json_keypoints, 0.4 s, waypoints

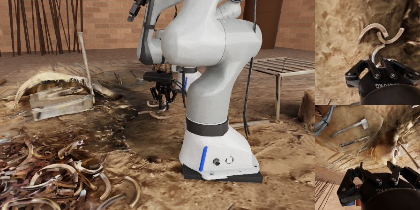R 354 -431 406, 50 1 -86, -2 100 0, 88. L 129 -16 20, 0 0 -100, 93 -38 0, 32. Camera 98 936 383, 6 -94 -35, -100 -6 0
{"right": {"points": [293.3, -432.4, 509.8, 355.2, -485.1, 406.5, 352.6, -377.5, 406.1]}, "left": {"points": [129.7, -16.1, 140.1, 153.5, -26.3, 20.1, 105.1, -6.5, 20.2]}}

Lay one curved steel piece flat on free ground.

{"left": {"points": [129.5, -17.0, 135.4, 153.5, -27.4, 15.4, 105.1, -7.5, 15.4]}}
